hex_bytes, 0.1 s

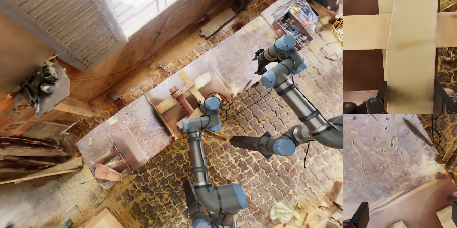R 552 1069 440, -1 100 1, 6 1 -100, 88. L 223 1221 164, -2 100 0, 56 1 -83, 51. Camera 1370, 0 99 12, 100 0 0

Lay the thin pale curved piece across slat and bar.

8008008008008008000007FC7FE805800800800E00
